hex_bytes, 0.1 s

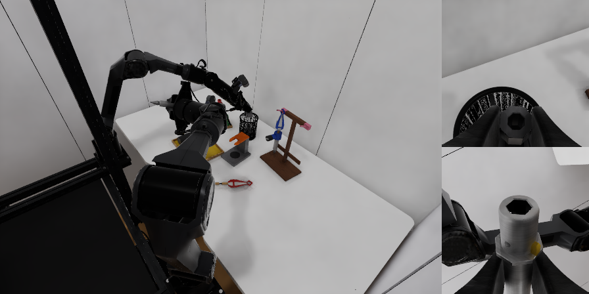R -144 366 597, -59 29 75, -15 87 -46, 18. L 117 534 850, 75 65 13, 20 -3 -98, 20. Camera 696, 0 67 75, 100 0 0

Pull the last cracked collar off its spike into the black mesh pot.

800800800800800800FFF7E57F083680D803811FFF
